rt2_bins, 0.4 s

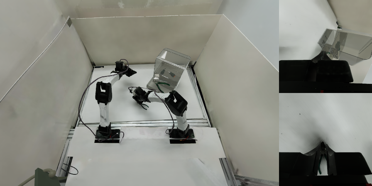R 295 54 18, 36 44 -82, 78 -63 0, 15. L 555 82 151, 61 -63 -47, 25 -41 88, 0. Camera -182 20 954, 52 2 -85, 0 -100 -2

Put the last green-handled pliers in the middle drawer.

0 134 130 156 125 126 125 255 128 128 128 128 128 128 255
